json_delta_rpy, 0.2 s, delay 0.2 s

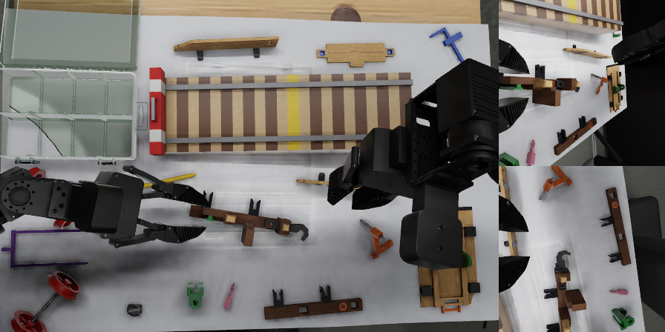R 292 -192 113, -30 19 -93, 23 97 12, 27. L 266 14 71, -15 -85 -50, -98 18 -1, 28. Camera 295 -1 699, 7 -10 -99, -1 -100 9

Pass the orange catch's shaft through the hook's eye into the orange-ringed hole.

{"right": {"position": {"x": -6.3, "y": -12.1, "z": -3.6}, "rotation": {"roll": 0.1, "pitch": -1.6, "yaw": 8.0}, "grip": 0.28}, "left": {"grip": 0.30}}
